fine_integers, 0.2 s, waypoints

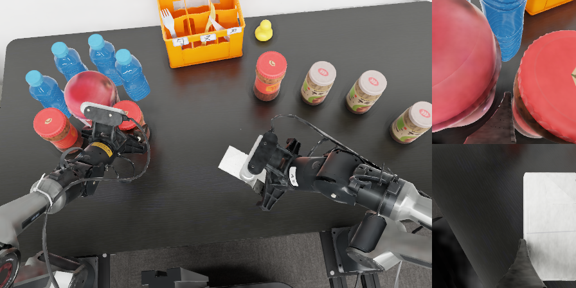R 149 -99 149, 29 44 -85, 83 -55 0, 49. L 311 170 81, 69 -30 -66, -38 -92 1, 70. Camera -46 -5 895, 34 -2 -94, -11 -99 -1
14931,-9916,14923,-24618,-13258,-7067,4935,31055,16977,8133,26665,-5253,11943,7013

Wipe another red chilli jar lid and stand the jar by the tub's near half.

14923,-9945,14911,-24628,-13264,-7053,3370,30268,17276,8915,26709,-5417,11874,7817
